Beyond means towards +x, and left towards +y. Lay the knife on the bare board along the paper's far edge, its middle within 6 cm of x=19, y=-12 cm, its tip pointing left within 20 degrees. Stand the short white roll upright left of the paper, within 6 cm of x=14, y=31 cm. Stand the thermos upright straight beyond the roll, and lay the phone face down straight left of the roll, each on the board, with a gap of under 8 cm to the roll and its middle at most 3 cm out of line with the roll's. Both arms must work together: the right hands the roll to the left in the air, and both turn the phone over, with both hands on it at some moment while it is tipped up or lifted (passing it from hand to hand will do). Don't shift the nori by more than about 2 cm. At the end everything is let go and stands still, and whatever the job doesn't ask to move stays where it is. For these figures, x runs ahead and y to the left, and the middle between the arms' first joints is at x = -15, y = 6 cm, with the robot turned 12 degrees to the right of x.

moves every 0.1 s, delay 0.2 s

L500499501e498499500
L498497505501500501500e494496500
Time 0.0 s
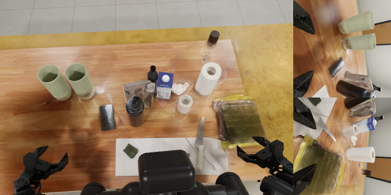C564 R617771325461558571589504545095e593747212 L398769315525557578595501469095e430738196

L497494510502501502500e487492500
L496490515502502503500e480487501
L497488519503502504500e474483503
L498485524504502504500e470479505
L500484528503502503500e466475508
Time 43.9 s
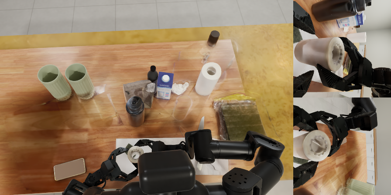C564 R482768303413550504504500600074e622727293 L493779305578538550554500416094e414725196

L505499503
L505499504
L504499503
L502499502
hold
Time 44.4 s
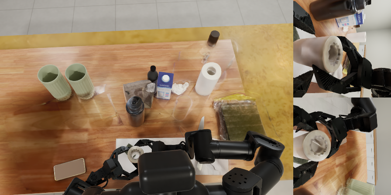C564 R482768303413550504504500600074e622727293 L495779307578537550554500416094e414726197

hold
hold
L500500500500501500465
L500500500500500500465
L500500500500500500469
L500501500500500500483
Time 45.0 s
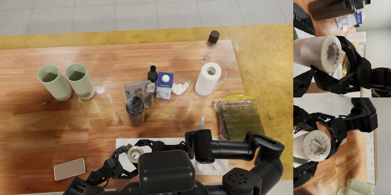C564 R482768303413550504504500600074e622727293 L495778307578537550554500416084e414727198

L500501500500500500487
L500500500500500500487
L500500500500500500487
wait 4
R500500500500500500522
R500500500500500500522
R500500500500500500519
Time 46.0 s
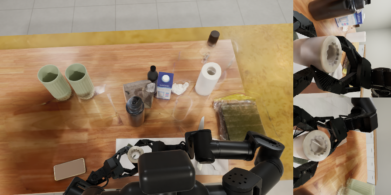C564 R482768303413550504504500600075e622727293 L495779307578537550554500416074e414727198

R500500500500500500510
hold
hold
hold
hold
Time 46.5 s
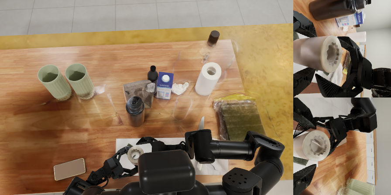C564 R482768303413550504504500600095e622727293 L495779307578538550554500416074e414727198

R504495500
R507491499
R510488500
R510488500
R510489501
R510489500
R510488501
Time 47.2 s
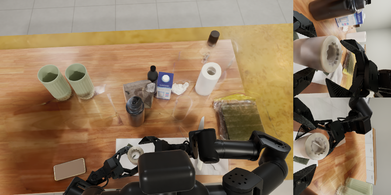C564 R486763303413550503504501600095e625723292 L495779307578538550554500416074e414727198

R508490501
R505495501
R502498500
hold
hold
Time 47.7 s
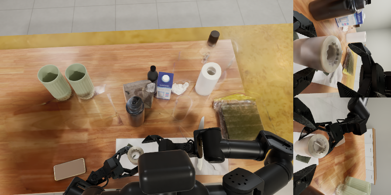C564 R489759303413550504504500600095e628719291 L495779307578538550554500416074e414727198

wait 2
R500501500e499499502
R501503499498501499500e500497503
R502505497495502498500e500494505
R503508497493503498500e500491507
R505511498492504497500e501487508
R510515500490507495500e502484509
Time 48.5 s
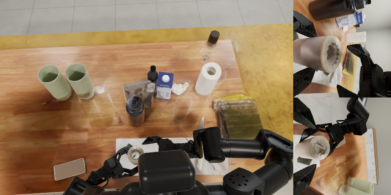C564 R489760301414551502506505600095e628717292 L495779307578538550554500416074e414727198

R513517504488509494500e502480509
R518520507487511492500e503478509
R524523513487514490500e503476508
R529525517487517489500e504474506
R537528521487520487500e504472504
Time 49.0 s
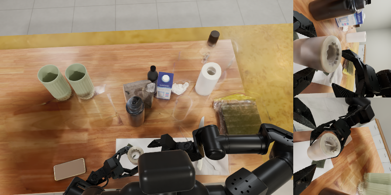C564 R496769302422562503526528593095e629708296 L495779307578538550554500416074e414727198

R545530524487522485500e505472502
R551530527487524484500e505472500
R558529528487526483500e505472498
R564527527488527482500e505473496
R568523524489528482500e505475494
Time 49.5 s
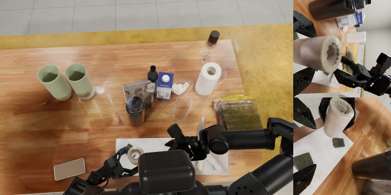C564 R516783311441580511563537568095e631696297 L495779307578538550554500416074e414727198

R569519520489528482500e505477492
R569516514489527483500e505479491
R566512509490525484500e505481490
R562508504490524485500e505484490
R554504501491522488500e504486490
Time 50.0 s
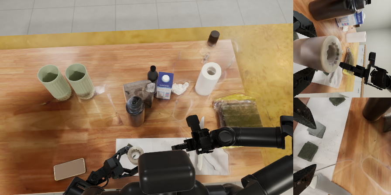C564 R552795319479597511597519517095e634684293 L495779307578538550554500416074e414727198

R546502498493518490500e504488491
R537501497494515491500e503491492
R526500497495511494500e502495495
R516500499497506496500e501497497
R508500501499503498500e501499498
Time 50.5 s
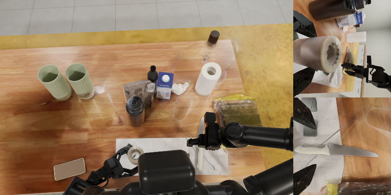C564 R572796318498600500599502486095e636679290 L495779307578538550554500416074e414727198

R503501501
R502501501
R502500501
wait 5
L498503500e499501501
L492510499499503500490e498502504
L482520498498506500490e496505508
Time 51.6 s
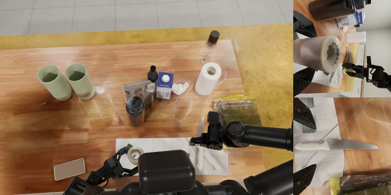C564 R574796318500600500599500483095e636679289 L495779307578537550554500416074e413727198

L469526500498508501490e493507512
L457529502498508501490e492508515
L446527505499508500490e491508517
L438524506500507501490e491508519
L432518508501506502490e491507519
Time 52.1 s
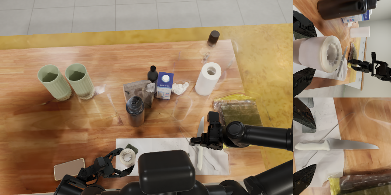C564 R574796318500600500599500483095e636679289 L483788304585537537542496409074e411730203

L432511507501505501490e491506519
L435506507502503501490e492505517
L443502505503502502490e493504514
L455500503503502502490e495502511
L471499503e496501508
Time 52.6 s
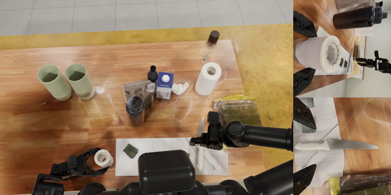C564 R574796318500600500599500483095e636679289 L450794304589537528531498405074e407733211

L487500503e498500503
L496500502
L498500501
L498500500
hold
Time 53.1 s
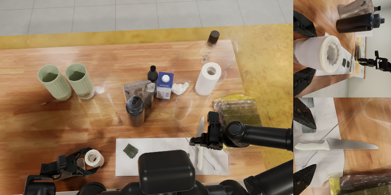C564 R574796318500600500599500483095e636679289 L443794305589537528530500405074e406734214

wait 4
L500505500
L500509500
L501510500
L502509500
L502507500
L502506500
L501506500
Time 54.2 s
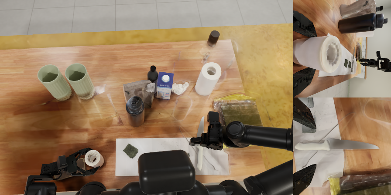C564 R574796318500600500599500483095e636679289 L443798305588538528530500405074e406735215

L501506499
L502506499
L502504500
L502504499
L501504499
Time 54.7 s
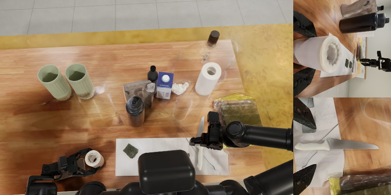C564 R574796318500600500599500483095e636679289 L443799305589537528530501405074e407737216

L501503499
L501503499
L501504499
L501503499
L501503499
L501503498
L501503498
L501503499
L501503498
L501503498
L501503498
L501503498499500501521
L501503498499500501521
L501501498500500500518
L500499500500500499509
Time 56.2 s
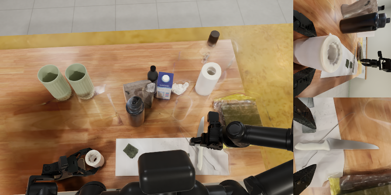C564 R574796318500600500599500483095e636679289 L443800305588538528530500405085e407737216

hold
hold
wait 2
L482485496
L464471491
L471480493
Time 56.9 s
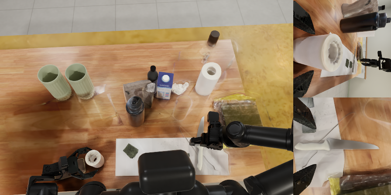C564 R574796318500600500599500483095e636679289 L441798304589536528530499405095e406736216

L490495497
L500501498
hold
hold
L497499500500500501500e498497500
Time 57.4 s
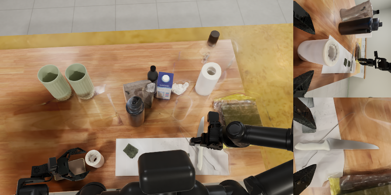C564 R574796318500600500599500483095e636679289 L434793302589537528530500405095e403731215

L488495503500500503500e492491502
L475489509499499506500e485482506
L465482516499499508500e478474510
L461476522499499509500e473467516
L462470530499500510500e471461523
L468464539499502511500e471456531
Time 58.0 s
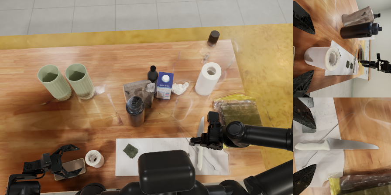C564 R574796318500600500599500483095e636679289 L424788306585544528531501405095e397724218

L479459548500504511500e473454540
L495457555500505510500e478455548
L514458559501507507500e485458555
L536460560501510504500e492463562
L555465558500511502500e499470567
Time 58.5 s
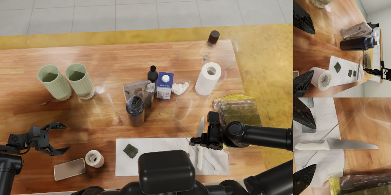C564 R574796318500600500599500483095e636679289 L414768330578558525526506404095e384703236

L572470552500512500500e507477567
L586476542499513497500e514485567
L593480531498513495500e519492563
L595483521498513493500e523499558
L591487510497512492500e525504550
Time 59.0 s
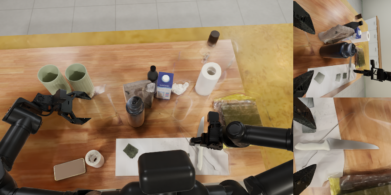C564 R574796318500600500599500483095e636679289 L446751357582557510507506400095e385691268

L581489503496510492500e524507542
L567491499496508493500e522508533
L550493497496505495500e517507523
L530496498498503497500e510504513
L512498499e504502505
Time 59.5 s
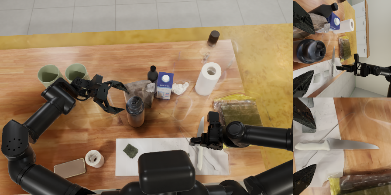C564 R574796318500600500599500483095e636679289 L486744362589546492490501400095e395692290

L502500500
hold
hold
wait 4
R500504500500500500460 L499499506
R500507499500500500460 L497498512
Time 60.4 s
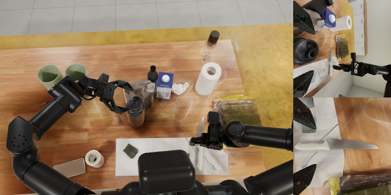C564 R574796318500600500599500483095e636679289 L491744362589544490488500401095e398693294

R500509499500499500460 L497498514
R500506499500499500469 L499499509
R500508500500500500485 L501505506
R499511500500500500493 L502509504
R499508499 L501508502
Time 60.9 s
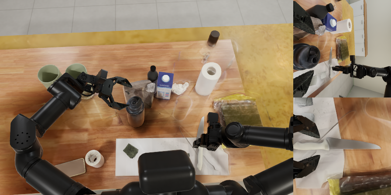C564 R575799318500600500599500483047e635679291 L489744367589544490489501401095e399694296

R499505499 L502508499
R499505501 L502510498
R500505500 L503511498
R500505500 L502511499
R499504500 L502510499
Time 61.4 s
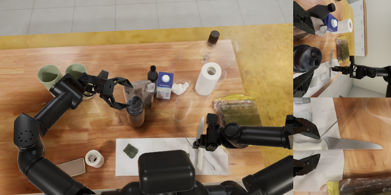C564 R575802318500600499599500483045e634680293 L490747368589544490489501401095e401695297

R499504500 L502509499
R499503500 L502509498
R500503501 L501508498
R499503501 L501510498
R499503501 L501511498
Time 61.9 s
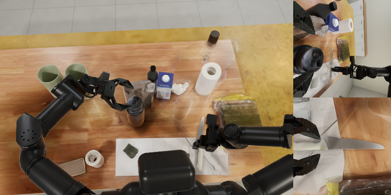C564 R575804318500600499599500483045e634681294 L491749368590543490489502401095e401697298

R499502500 L501512498
R499502500 L500514498
R499502501 L500516497
R499502501 L500517497498499502500
R499502501 L499519497498499503500
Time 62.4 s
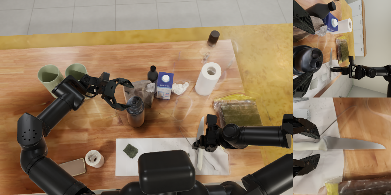C564 R575805318500600499599500483045e633681295 L491749368590542490488503401096e402697298

R499503500 L499520496498500503500
R499503500 L499522496497500503500
R499502500 L499523495497500503500
R499502501 L498525495497500504500
R499501501 L497525495497500504500
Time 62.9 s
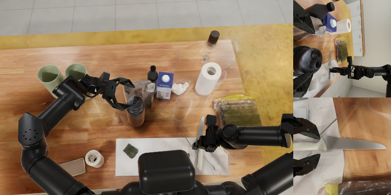C564 R575806318500600499599500483045e633681295 L492749369591540491488504401096e402698299

L496525495497499505500
L496526494497499505500
L495526494497499505500
L495526494497500505500
L495526494496500505500
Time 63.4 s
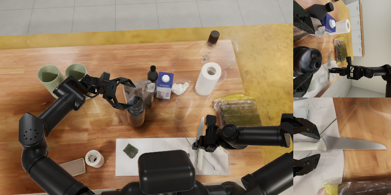C564 R575806318500600499599500483045e633682296 L493748369591540491489504401096e402698299

L495526494496500505500
L495526494497500505500
L495526494497499505500
L495525494497499505500
L495526494497500505500
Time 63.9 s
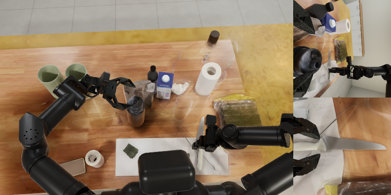C564 R575806318500600500599500483045e633682296 L493748369591540491488504401096e403698299

L495526494496500505500
L495526494496500505500
L495525494497499505500
L500500500500500500500
hold
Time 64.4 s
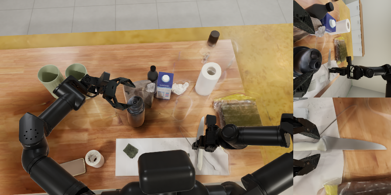C564 R575806318500600500599500483045e633682296 L493748369591540491488504401096e403698299

L499499500
L500498500
hold
hold
hold
